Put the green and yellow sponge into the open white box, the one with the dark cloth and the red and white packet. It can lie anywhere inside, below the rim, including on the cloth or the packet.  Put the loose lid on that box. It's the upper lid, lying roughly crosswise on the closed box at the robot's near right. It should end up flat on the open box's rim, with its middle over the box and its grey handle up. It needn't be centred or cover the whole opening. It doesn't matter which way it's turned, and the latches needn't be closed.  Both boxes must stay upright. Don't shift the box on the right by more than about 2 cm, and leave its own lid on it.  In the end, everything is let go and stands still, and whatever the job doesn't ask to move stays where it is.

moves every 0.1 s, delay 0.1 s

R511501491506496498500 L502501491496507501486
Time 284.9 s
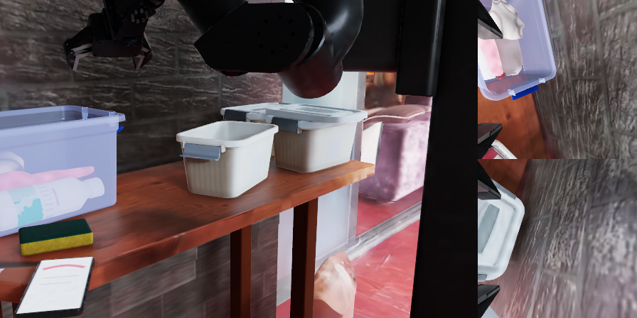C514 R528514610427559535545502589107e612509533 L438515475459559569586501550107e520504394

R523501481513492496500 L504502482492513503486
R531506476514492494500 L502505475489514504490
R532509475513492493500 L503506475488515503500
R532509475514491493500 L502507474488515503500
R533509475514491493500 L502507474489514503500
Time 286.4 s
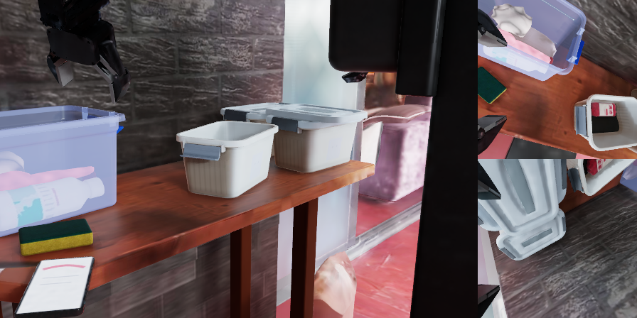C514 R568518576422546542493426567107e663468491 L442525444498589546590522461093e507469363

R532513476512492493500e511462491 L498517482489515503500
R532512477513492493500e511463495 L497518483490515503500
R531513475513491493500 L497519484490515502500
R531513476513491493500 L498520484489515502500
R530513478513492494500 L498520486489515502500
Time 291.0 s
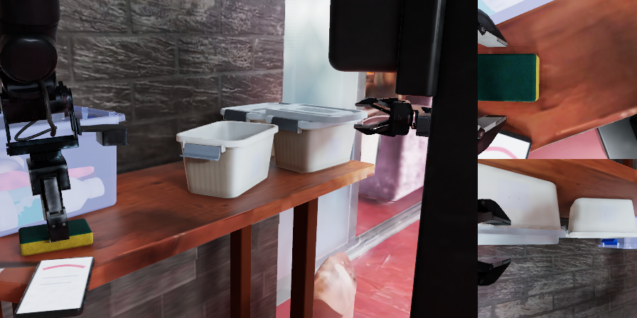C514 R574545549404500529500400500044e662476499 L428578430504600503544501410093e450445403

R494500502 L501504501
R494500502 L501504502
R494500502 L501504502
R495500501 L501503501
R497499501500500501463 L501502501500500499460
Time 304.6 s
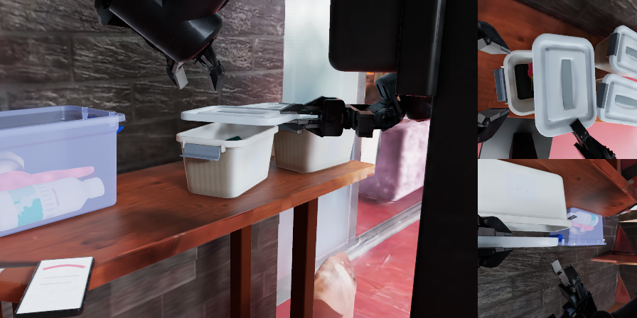C514 R524540510400501500499400500014e648491496 L482525492524589538585500447077e480494398

R489508491
R491506493
R493505494e495506509
R494504495e497505511
R496505496
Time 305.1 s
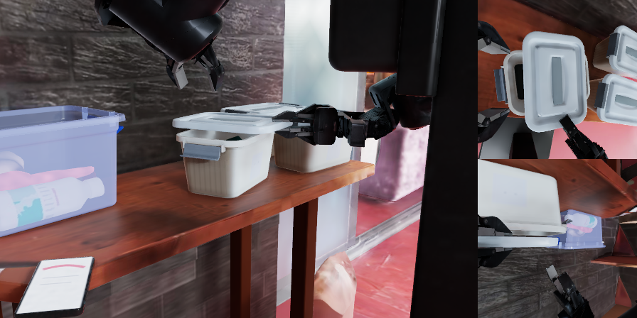C514 R520544506400501500499400500014e645495496 L482525492524589538585500447077e480494398

R498505498
R499506499
R498506498
R498505498e498504508
R498503499e499503509
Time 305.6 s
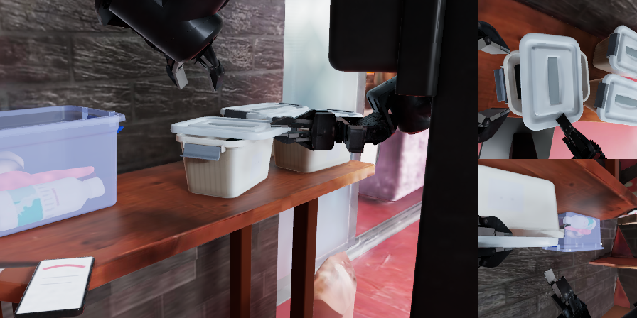C514 R519547505400500500500400500014e643496498 L482525492524589538585500447077e480494398

R500502498
R500501498
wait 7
R500501500500500500529
R501501500500500500529
R501500500500500500523
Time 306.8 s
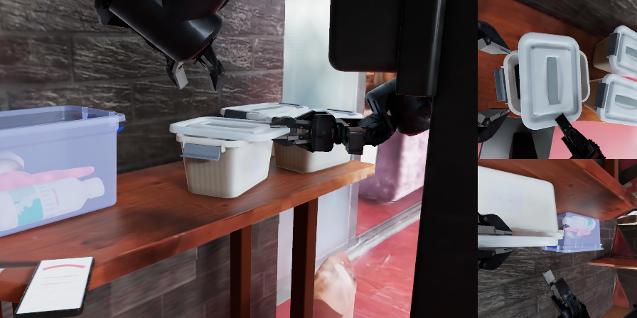C514 R519547505400501499499400500036e644496500 L482525492524589538585500447077e480494398

R501499500500500501506
R515499501
R527500501
R529501501
R521501500e514489507
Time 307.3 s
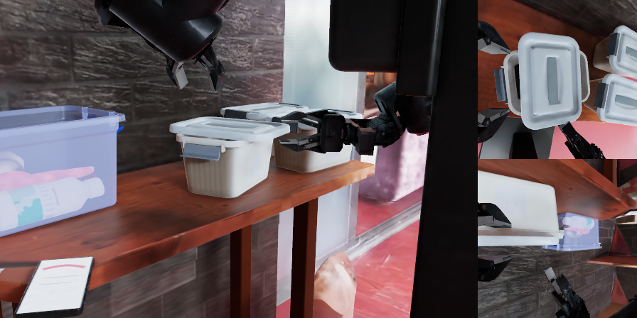C514 R525547505400499499501400499041e647493501 L482525492524589538585500447077e480494398

R523490501e519483509
R529479499
R521486499
R508497499
hold
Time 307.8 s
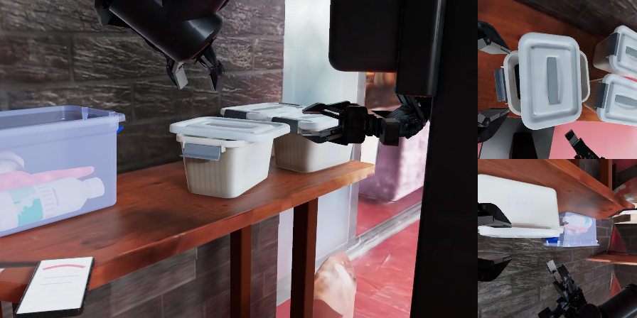C514 R536543505400500499500400500041e655486503 L482525492524589538585500447077e480494398

R500498501
R500498501
hold
hold
hold
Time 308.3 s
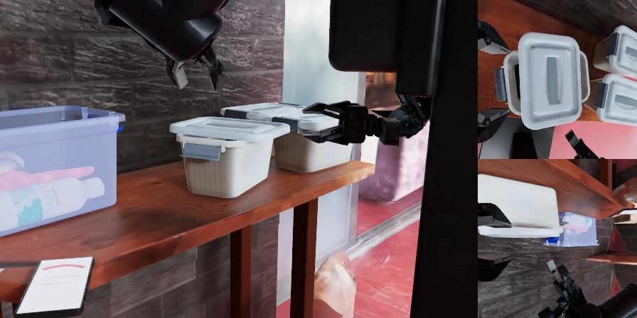C514 R536542505400500499500400500041e655486503 L482525492524589538585500447077e480494398

hold
hold
hold
hold
hold
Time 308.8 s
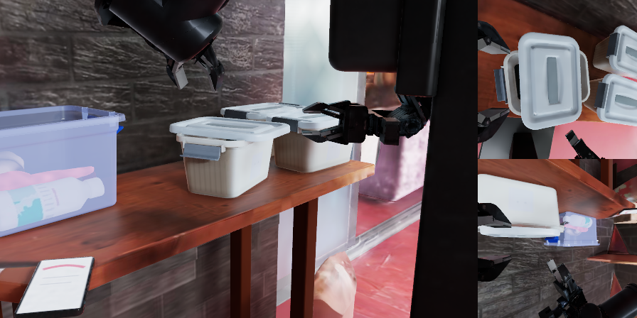C514 R536542505400500499500400500041e655486503 L482525492524589538585500447077e480494398

hold
hold
hold
hold
hold
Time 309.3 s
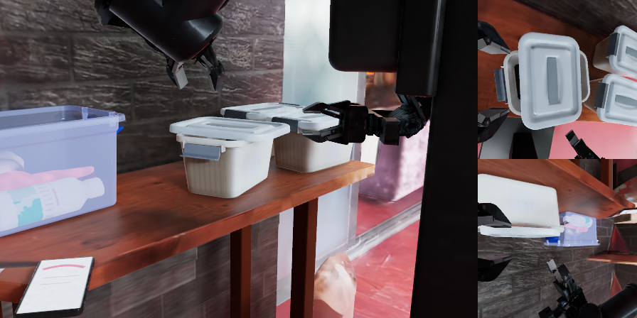C514 R536542505400500499500400500041e655486503 L482525492524589538585500447077e480494398

done
